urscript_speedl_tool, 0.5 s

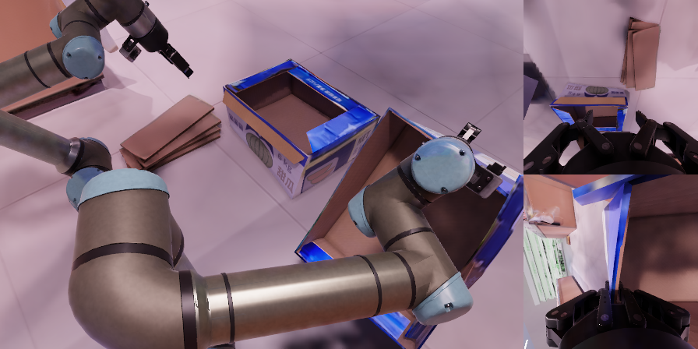R 401 543 518, 51 58 64, -48 80 -35, 19. L -229 583 892, 36 88 31, -64 -1 77, 88. Camera 1009, 0 76 64, 100 0 0

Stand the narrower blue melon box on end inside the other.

speedl(in_tool([-0.024, -0.050, -0.022, 0.18, 0.00, -0.03]), a=5) # right
rq_move(255) # right
speedl(in_tool([0.000, 0.000, 0.000, 0.00, 0.00, 0.00]), a=5) # left
rq_move(0) # left
